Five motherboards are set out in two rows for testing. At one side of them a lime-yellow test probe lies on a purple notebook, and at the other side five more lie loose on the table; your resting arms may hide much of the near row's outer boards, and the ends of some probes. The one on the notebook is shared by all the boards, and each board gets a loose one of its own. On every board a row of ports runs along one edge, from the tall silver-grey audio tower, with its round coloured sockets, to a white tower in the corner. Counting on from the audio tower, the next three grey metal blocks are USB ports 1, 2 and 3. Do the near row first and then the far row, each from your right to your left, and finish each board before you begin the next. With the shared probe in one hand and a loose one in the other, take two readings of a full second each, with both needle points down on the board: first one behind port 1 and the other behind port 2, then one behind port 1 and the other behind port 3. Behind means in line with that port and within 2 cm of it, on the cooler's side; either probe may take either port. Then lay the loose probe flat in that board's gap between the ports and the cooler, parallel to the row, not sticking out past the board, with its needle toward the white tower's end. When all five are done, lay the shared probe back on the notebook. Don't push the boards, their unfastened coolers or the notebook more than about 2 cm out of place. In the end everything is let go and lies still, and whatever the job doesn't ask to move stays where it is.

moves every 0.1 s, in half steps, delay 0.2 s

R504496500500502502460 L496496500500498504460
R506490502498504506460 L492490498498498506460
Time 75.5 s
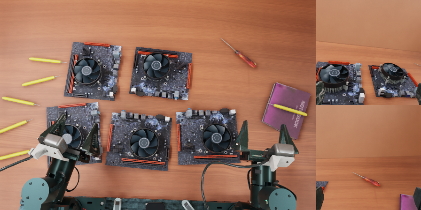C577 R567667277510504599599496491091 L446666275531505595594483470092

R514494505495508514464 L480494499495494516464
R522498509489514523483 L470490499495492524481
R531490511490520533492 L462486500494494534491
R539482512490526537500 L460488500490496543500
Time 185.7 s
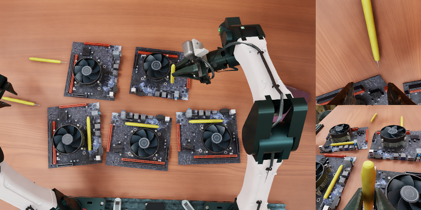C577 R508681313409538483486511598010 L385692297522597495542495591033

L481504511502482490500
L488506507502486492500
L494506508502490492500
L494508508500490492500
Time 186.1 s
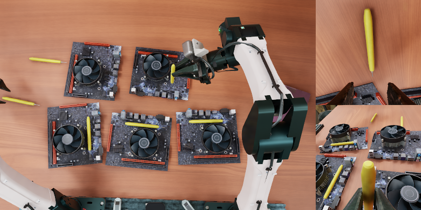C577 R508681313409538483486511598010 L380693299525597499531493595033

L492510506500490492500
L498508502500492492500
L502510500500494492500
L504510502500498494500
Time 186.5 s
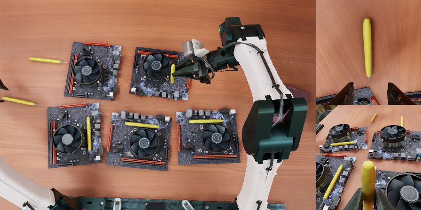C577 R508681313409538483486511598010 L378695300527596501526492596033

L504510504500498494500
L504506504
L504502504
L504500502
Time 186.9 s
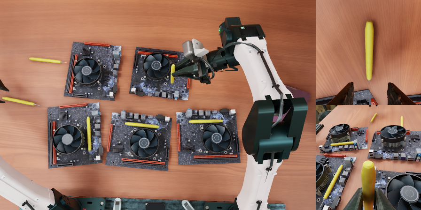C577 R508681313409538483486511598010 L378697300528596500525493597033

L504500502
hold
hold
hold
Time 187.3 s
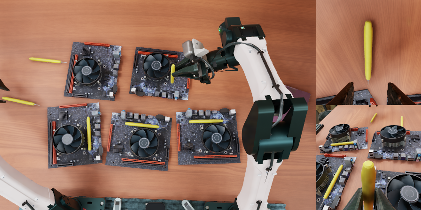C577 R508681313409538483486511598010 L378697300529596500524492597033

hold
L502506498498500498500
L502514496496500496500
L504530496494500494500
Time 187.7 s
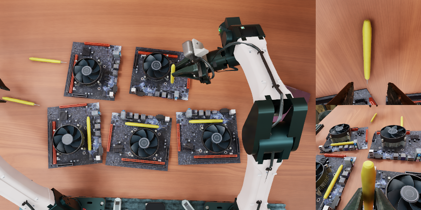C577 R508681313409538483486511598010 L378697300530595501524492597033

L506542494490500493500
L504530494492500494500
L502528496494500496500
L502524500
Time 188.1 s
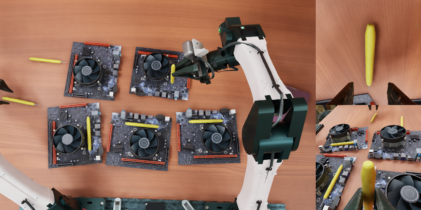C577 R508681313409538483486511598010 L379703300533594497523495597033

L500526500496500498500
L500520498
L502520498
L500514500
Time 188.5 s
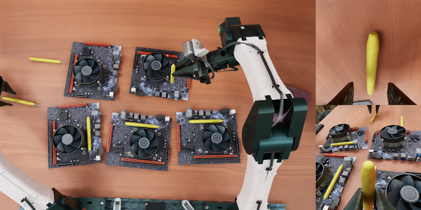C577 R508681313409538483486511598010 L379707299535594495523496597033

L498516502
L500516498
L502518498
L502518498496500498500
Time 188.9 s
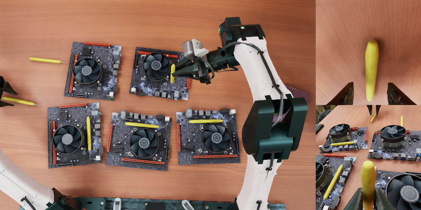C577 R508681313409538483486511598010 L379709300535594495523496597033

L502518498
L500516498
L500506500
hold
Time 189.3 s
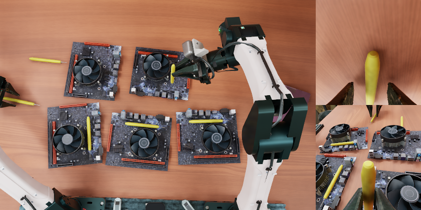C577 R508681313409538483486511598010 L379711300536593494523498597033

hold
hold
L498500500500500502467
L498500500500500502467
L500500500500500502489
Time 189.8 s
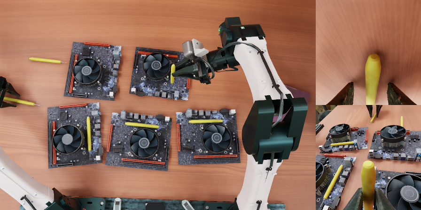C577 R508681313409538483486511598010 L379712300536593494523498597022

L500500500500500502491
L500500500500502502491
L500500498500502500491
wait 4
L502486498502502502491
L504470496504500504491
L506456494506502504491
L508442492506502504491
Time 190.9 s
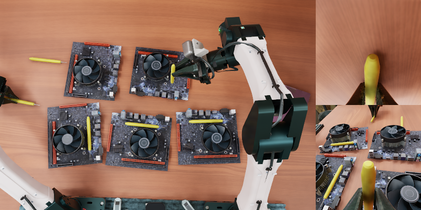C577 R508681313409538483486511598010 L379712300536593494523498597010

L516428497514506507491
L526420497520510507491
L540428500528518505491
L556440505534526502491
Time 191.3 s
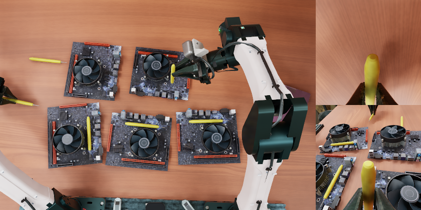C577 R508681313409538483486511598010 L380707298534594496524495597010

L576454508536532498491
L587460510538536496491
L586460508540538496491
L586460508542538496491
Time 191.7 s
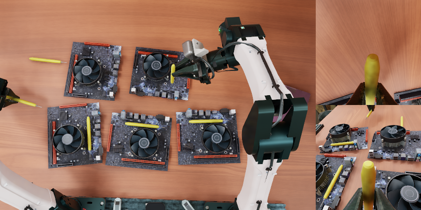C577 R508681313409538483486511598010 L387700298531595507535482592010

L586460508542538496491
L588462508542538494491
L588462506542540494491
L588462506542540494491
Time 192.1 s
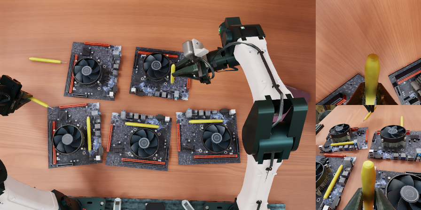C577 R508681313409538483486511598010 L398698299532592520551465579010

L588460506542540494491
L588462506542540494491
L588462506542540494491
L590462504542540494491
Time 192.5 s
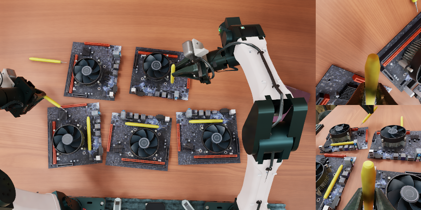C577 R508681313409538483486511598010 L409695300537587532564451559010

L590462502542540494491
L590462500542540494491
L588464500540540494491
L588464500540540494491
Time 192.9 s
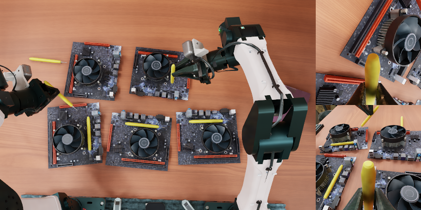C577 R508681313409538483486511598010 L421692302544580541573442535010

L588466498540540494491
L590468496540540492491
L590470494540540492491
L588470492540540494491
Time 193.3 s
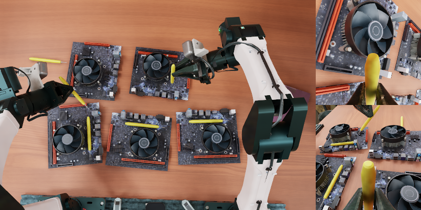C577 R508681313409538483486511598010 L432689304552571548578438508010

L588474490538540494491
L588476490536540494491
L586482488534540492491
L585486486534540494491
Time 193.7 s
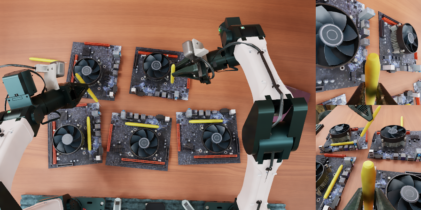C577 R508681313409538483486511598010 L444687306561560551577439481010

L585488486534540494491
L585490484532542494491
L583492482530542495491
L581494482530540497491
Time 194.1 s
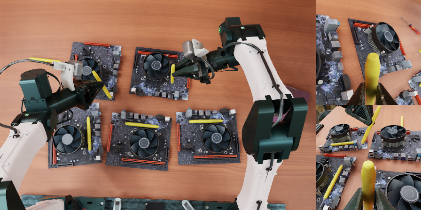C577 R508681313409538483486511598010 L456685308570549551571446455010

L578486488532538496491
L572478494534536496491
L570480495532536496491
L572480494532536498491
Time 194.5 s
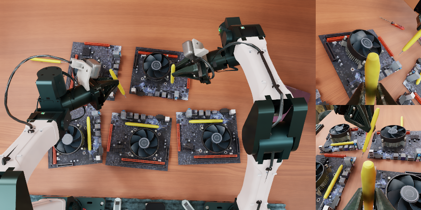C577 R508681313409538483486511598010 L467682309579540547561457433010

L574478494534538498491
L574472498538538498491
L572472498538538498491
L572476496538538498491
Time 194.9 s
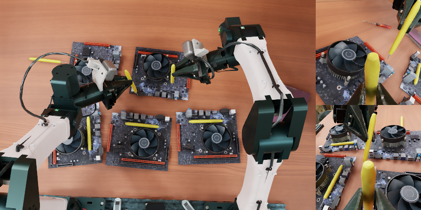C577 R508681313409538483486511598010 L478681310586533539549470418010

R500502500 L572476496538538498491
R500504500 L572478496538538498491
R500512500 L566484497536536498491
R498520500 L562490495536534498491
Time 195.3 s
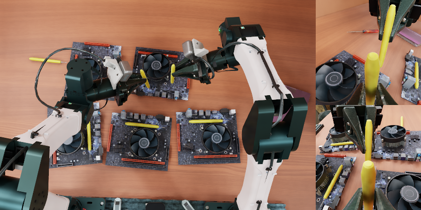C577 R508681313409538483486511598010 L488680311592527530535485407010

R498532500 L550504494530528499491
R500540496 L540510492524524499491
R500542492492502500491 L528510493516518499491
R500544492492502500491 L520508495512514497491
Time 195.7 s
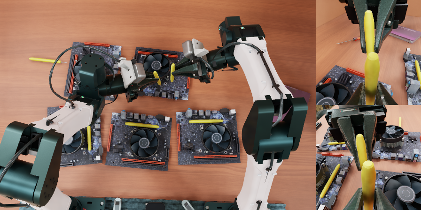C577 R508682314409538484486507599010 L497681312595524521522500402010

R500540490490502498491 L516504495510512496491
R500536490488502499491 L514506495506510496491
R500536492488502499491 L514508493504510498491
R500534492488500499491 L514506493504510498491
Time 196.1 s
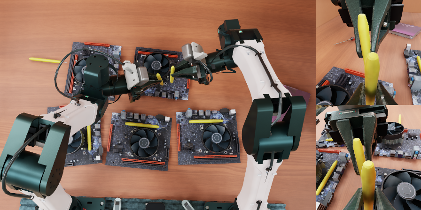C577 R508686314409538485486506599010 L498684312595523519519505402010

R500536492488500499491 L514504493504508498491
R500538492490500498491 L512504493504508498491
R500530492492500500491 L512502491504508498491
R500526492492500500491 L510500492502508498491
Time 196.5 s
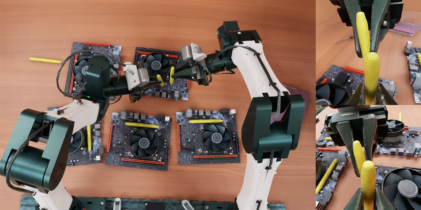C577 R508688314409538484486507599010 L499686312596523519518505402010

R500526492492500500491 L510498492502508498491
R500526492492500500491 L510496492502508498491
R500524492492500500491 L510496492502508498491
R500524492492500500491 L510496492502508498491
R500520494494500500491 L510496494502506498491
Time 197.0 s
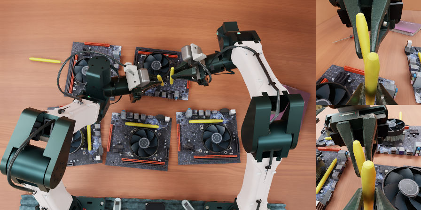C577 R508689314409538484486508599010 L499687312596523518518506402010

R500510496 L506494498
L504496500
L502496502
hold
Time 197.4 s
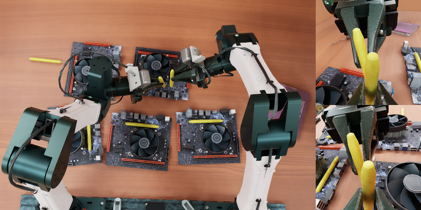C577 R508691313409538483486511598010 L500687311596522516515506401010

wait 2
R498506498498500500491 L500508500498500500491
R496514498 L500514500
R496512498 L500514498
R496514498494500500491 L500514498494500500491
